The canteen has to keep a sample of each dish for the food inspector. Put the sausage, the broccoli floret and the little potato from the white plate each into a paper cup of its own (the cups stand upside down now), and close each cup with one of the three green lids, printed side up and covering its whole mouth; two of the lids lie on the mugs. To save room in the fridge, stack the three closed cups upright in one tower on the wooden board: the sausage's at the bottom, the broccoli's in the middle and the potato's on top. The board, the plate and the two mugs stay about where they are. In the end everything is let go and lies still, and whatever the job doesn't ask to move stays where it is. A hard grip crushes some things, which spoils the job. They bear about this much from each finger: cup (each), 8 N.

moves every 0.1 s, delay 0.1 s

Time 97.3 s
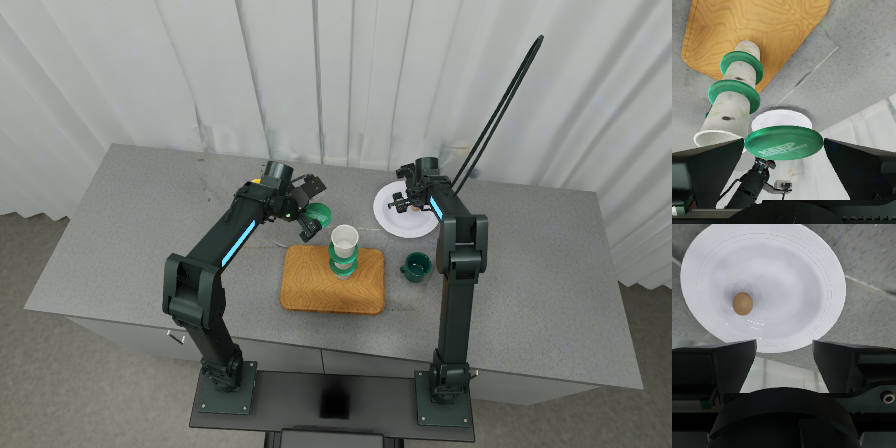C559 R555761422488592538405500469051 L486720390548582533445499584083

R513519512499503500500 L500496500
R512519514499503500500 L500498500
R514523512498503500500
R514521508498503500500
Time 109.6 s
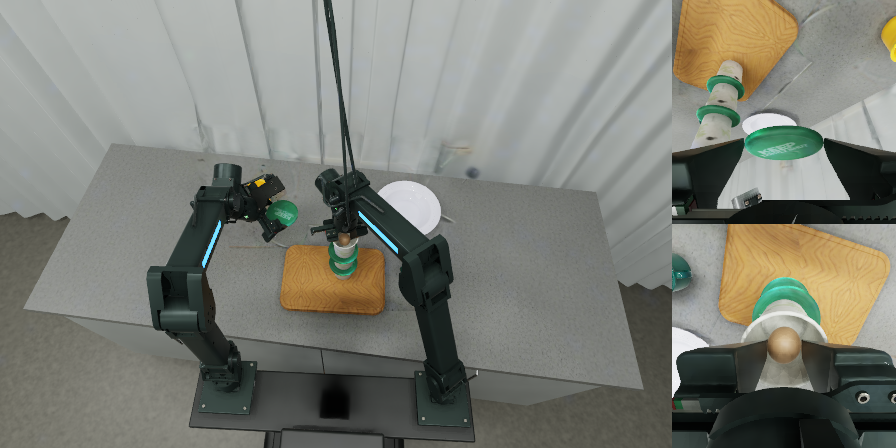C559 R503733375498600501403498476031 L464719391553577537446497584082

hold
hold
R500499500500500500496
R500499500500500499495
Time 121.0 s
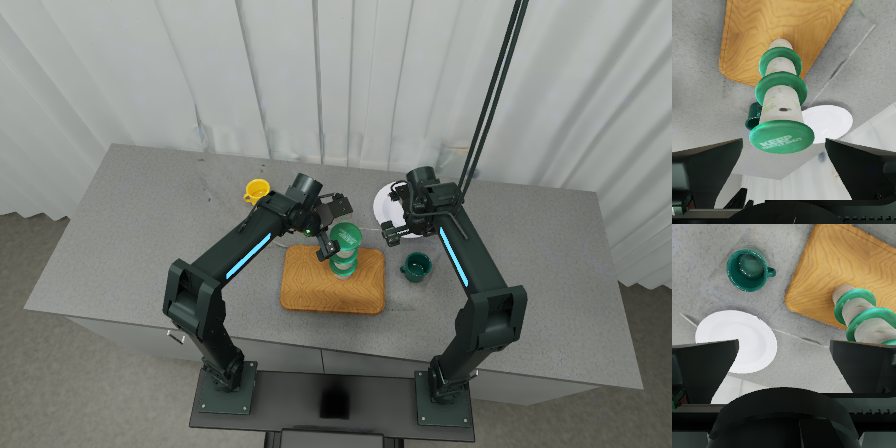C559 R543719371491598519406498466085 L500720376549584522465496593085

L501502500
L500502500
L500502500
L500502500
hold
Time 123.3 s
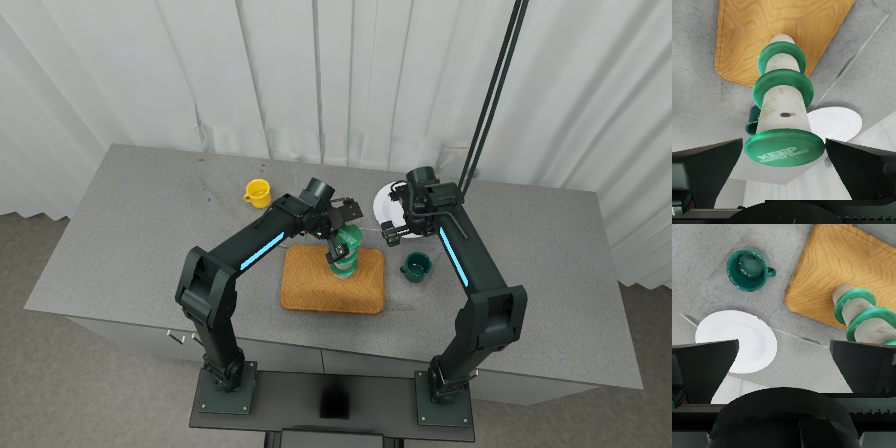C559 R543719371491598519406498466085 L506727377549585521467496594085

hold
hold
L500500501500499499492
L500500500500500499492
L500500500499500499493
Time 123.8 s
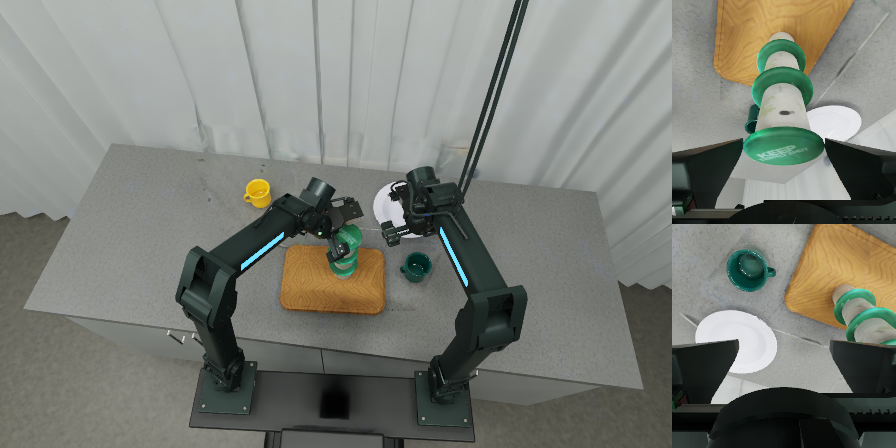C559 R543719371491598519406498466085 L506726378549584522466496594083

L500500499499500500494
L500500499499500500494
L500500499499500500504
hold
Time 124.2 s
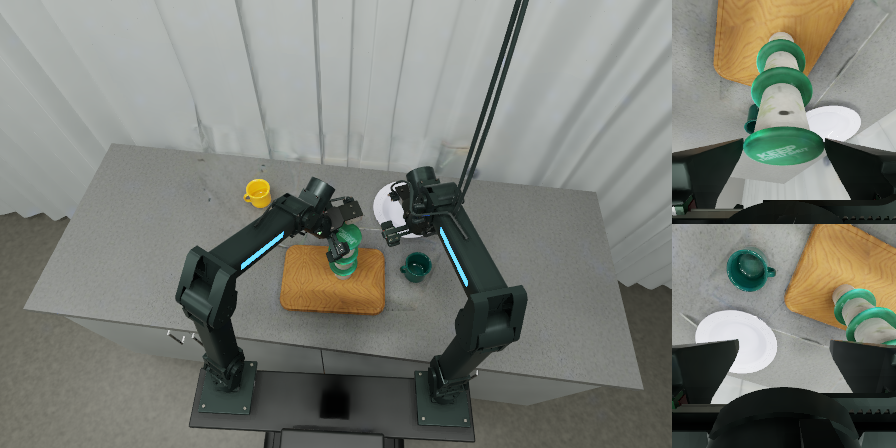C559 R543719371491598519406498466085 L506726378549585521466496594083

hold
hold
hold
L500497500
L500493500
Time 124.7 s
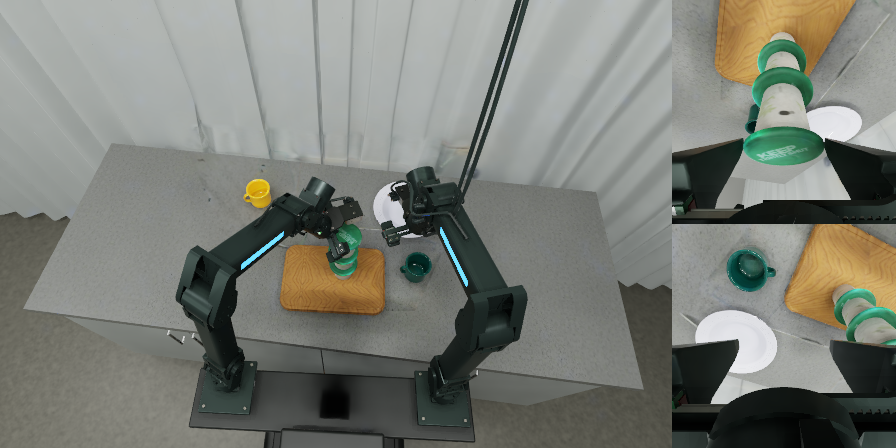C559 R543719371491598519406498466085 L506726377549585521466497594083

L500491500501501498500
L499491500501502497500
L498493500501503495500
L497496500501503495500
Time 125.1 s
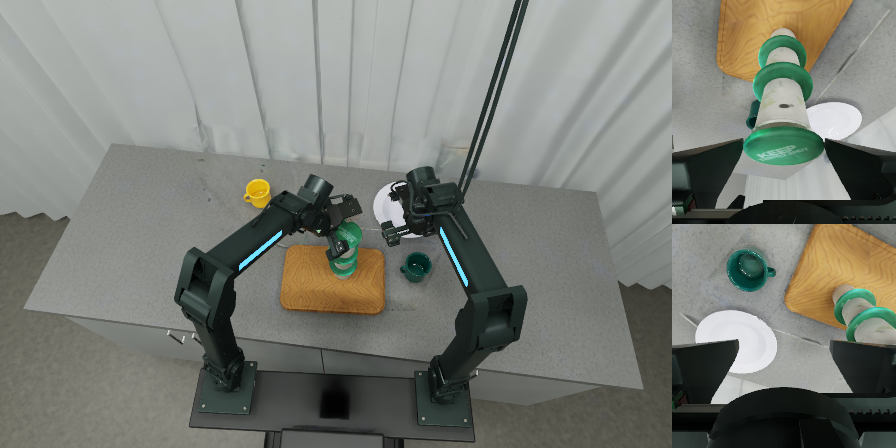C559 R543719371491598519406498466085 L506724378552583520467498594083

L499497500501503496500
L500498500
L501498500
hold
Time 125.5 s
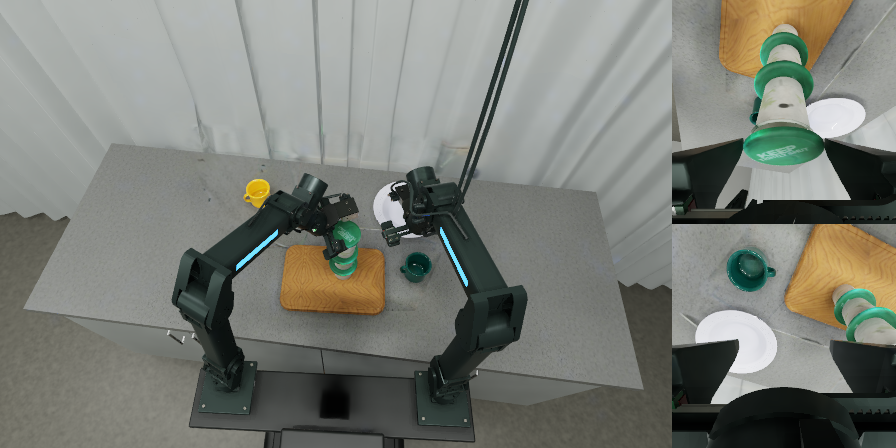C559 R543719371491598519406498466085 L505723377555582519469499595083

hold
hold
hold
hold
hold
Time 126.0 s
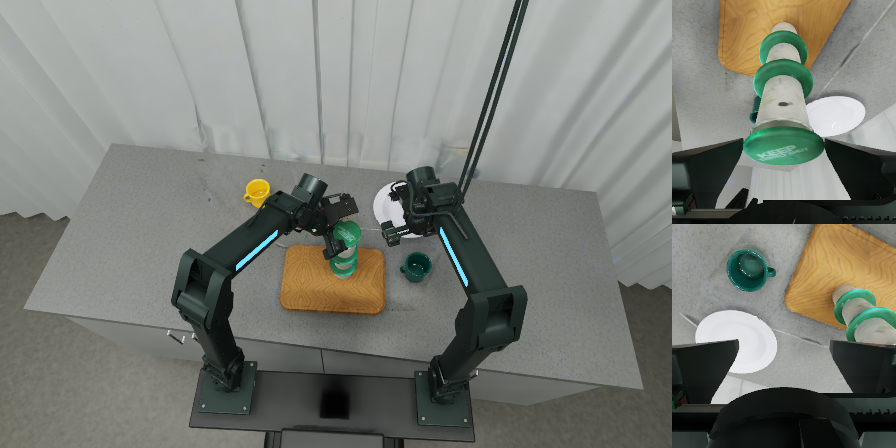C559 R543719371491598519406498466085 L505723377555581519469498595083

hold
L500503500
L499506500
L499506499
L500506500
L501507500
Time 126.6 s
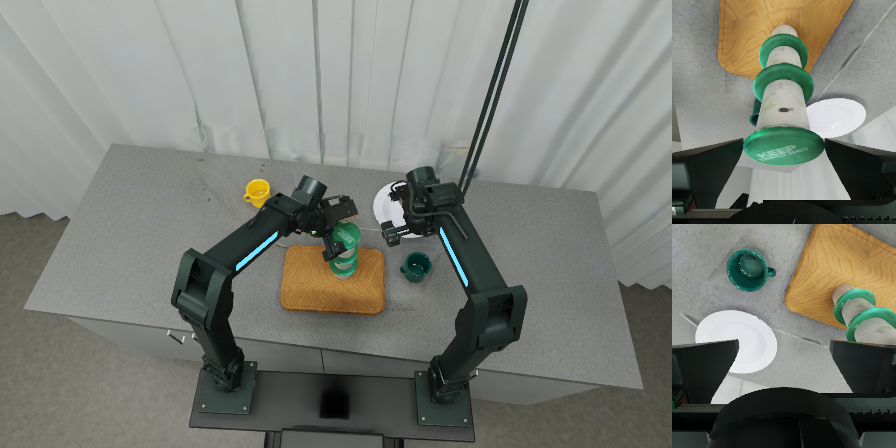C559 R543719371491598519406498466085 L505725377555581519469498595083

L501506501
L500504500
L500502500
L500502500
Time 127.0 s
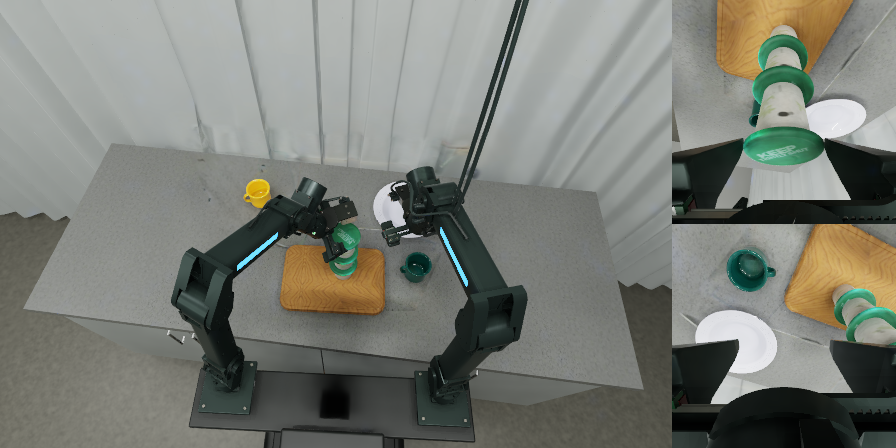C559 R543719371491598519406498466085 L505726377555581520469498595083

hold
hold
L500501500500500501514
hold
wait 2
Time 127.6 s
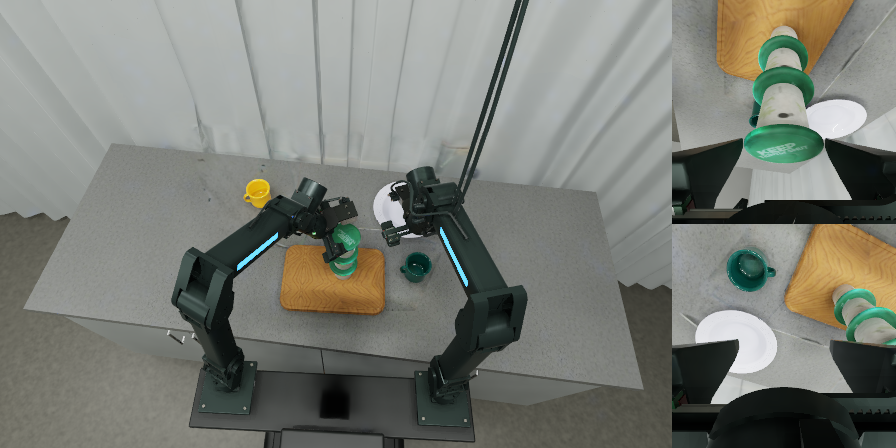C559 R543719371491598519406498466085 L505726377555581519469498595085

hold
hold
L491495497
L482490494
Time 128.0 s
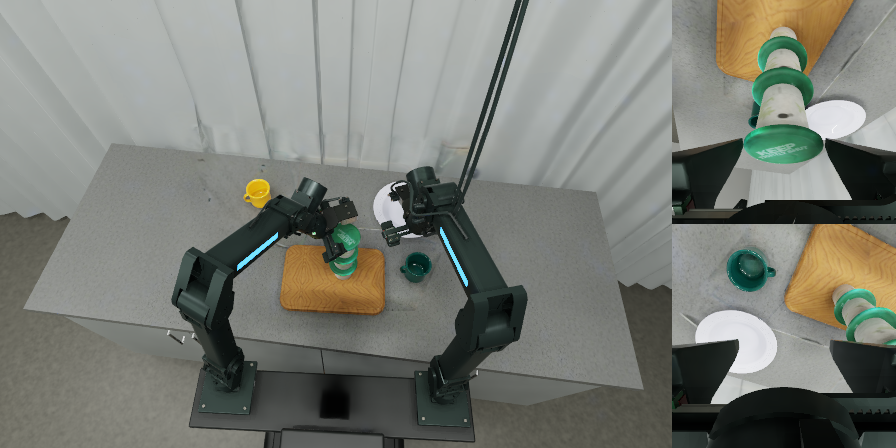C559 R543719371491598519406498466085 L505726377555581519470498595085

L471487495500495500500
L465488496499490500500
L476493497498492500500
L476495500498492500500
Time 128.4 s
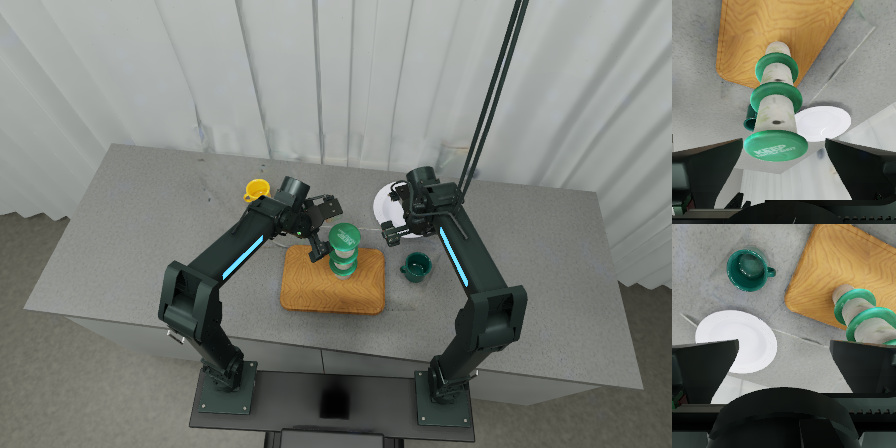C559 R543719371491598519406498466085 L494721377553582524462497592085

L473496502499493500500
L471495503499492500500
L477496501499495500500
L483497499499496500500
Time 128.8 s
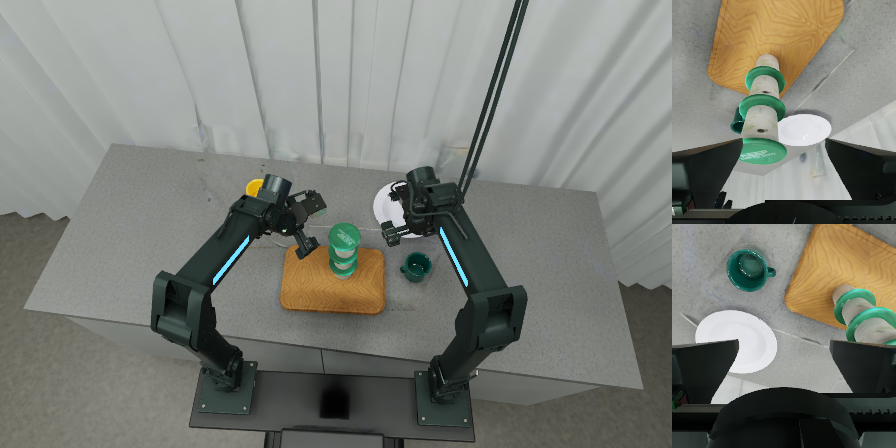C559 R543719371491598519406498466085 L484720379549582528453497588085

L486497499499496499500
L489497499499496499500
L491498499499496499500
L492498499499496499500
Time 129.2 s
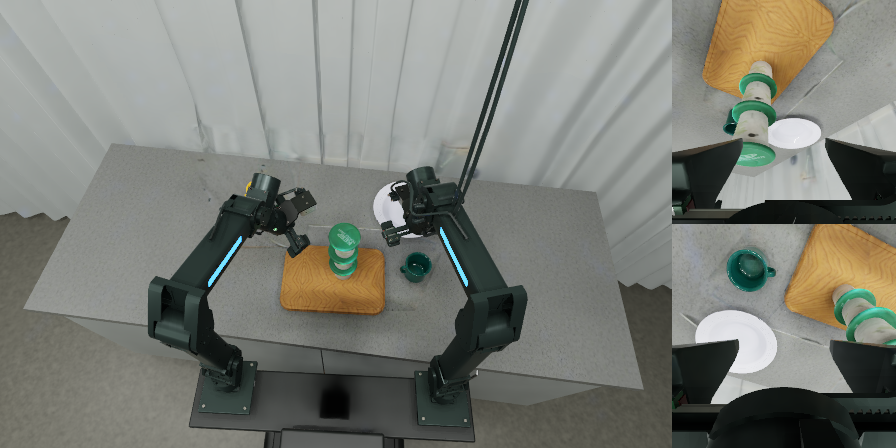C559 R543719371491598519406498466085 L479719379548583530449497586085

L492499499499496500500
L492499500499495500500
L492499500499495500500
L494499500500497500500
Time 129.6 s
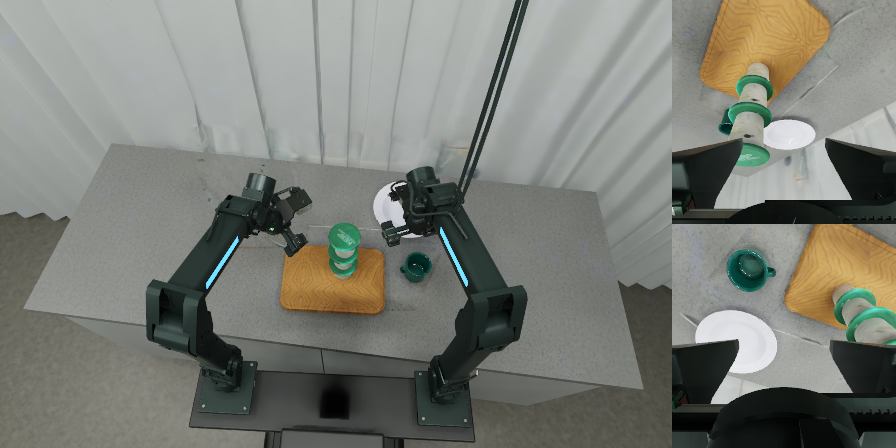C559 R543719371491598519406498466085 L476719380546583532445498584085

L496500499
L498500498
hold
hold
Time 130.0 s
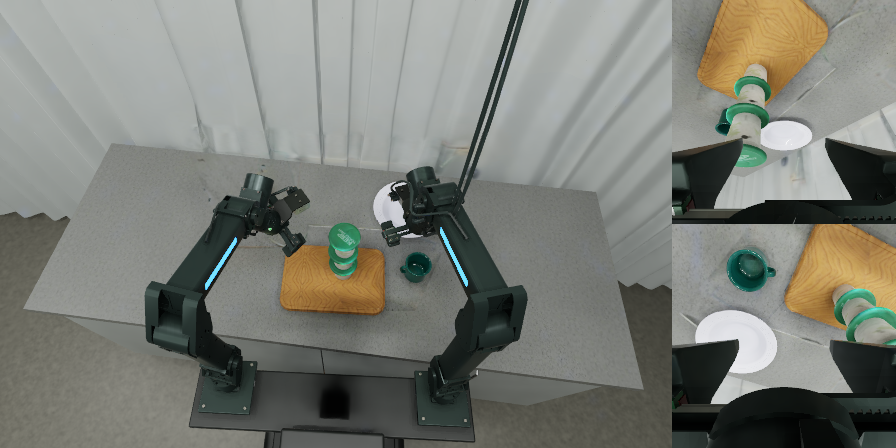C559 R543719371491598519406498466085 L476719380546583533445498583085

hold
hold
hold
hold
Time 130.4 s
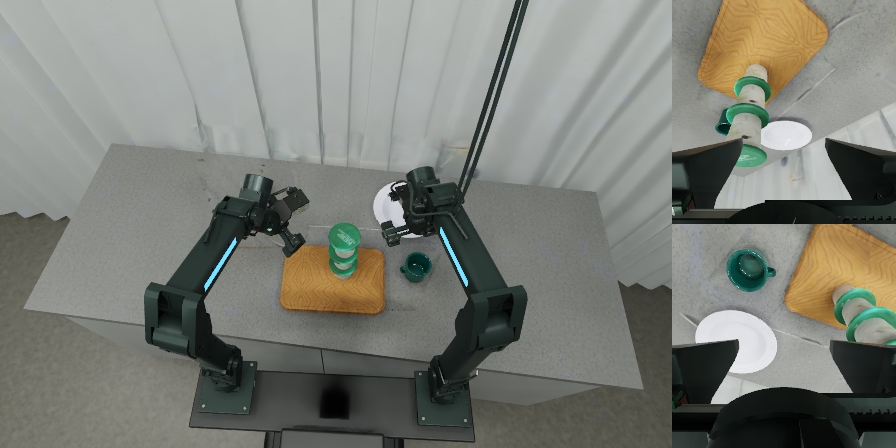C559 R543719371491598519406498466085 L475719379546583533444498583085

hold
hold
hold
hold
